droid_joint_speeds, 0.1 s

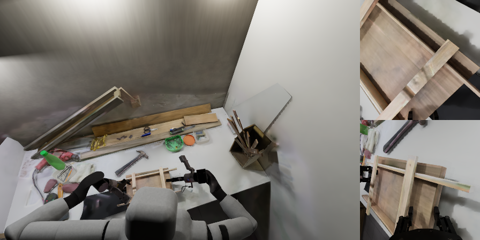R joints 18 46 -40 -108 98 53 -10, 336 -23 78, 10 77 -63, 40 -61 -69, 40. L joints -51 93 81 -127 7 -1 -45, 280 266 75, 20 -32 -93, -81 48 -34, 40. Camera -47 -69 1232, 62 0 -79, 3 -100 3

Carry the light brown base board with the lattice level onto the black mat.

[0.08, -0.39, -0.19, 0.02, 0.04, -0.01, -0.36, 0.48, 0.06, 0.47, 0.10, 0.05, 0.02, -0.46, 0.24, 0.47]
